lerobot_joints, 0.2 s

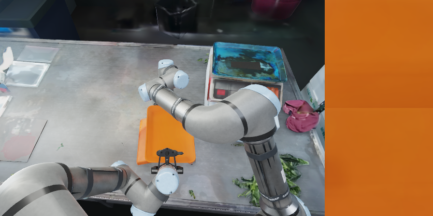R joints -57 -135 -73 -87 104 -151, 566 -15 25, -47 -1 -89, -2 100 0, 49. L joints -131 -103 -143 -5 107 -39, 293 -21 24, 42 2 -91, 2 -100 -1, 48. Camera 2 -32 956, 56 4 -83, 3 -100 -3
{"right_j1.pos": -56.8, "right_j2.pos": -134.6, "right_j3.pos": -72.7, "right_j4.pos": -86.6, "right_j5.pos": 104.1, "right_j6.pos": -151.2, "right_grip.pos": 56, "left_j1.pos": -130.7, "left_j2.pos": -103.5, "left_j3.pos": -142.9, "left_j4.pos": -4.7, "left_j5.pos": 106.9, "left_j6.pos": -39.2, "left_grip.pos": 55}

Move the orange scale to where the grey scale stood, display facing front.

{"right_j1.pos": -56.6, "right_j2.pos": -134.8, "right_j3.pos": -72.0, "right_j4.pos": -87.7, "right_j5.pos": 104.6, "right_j6.pos": -151.1, "right_grip.pos": 56, "left_j1.pos": -130.1, "left_j2.pos": -103.0, "left_j3.pos": -142.9, "left_j4.pos": -4.1, "left_j5.pos": 107.1, "left_j6.pos": -38.8, "left_grip.pos": 56}
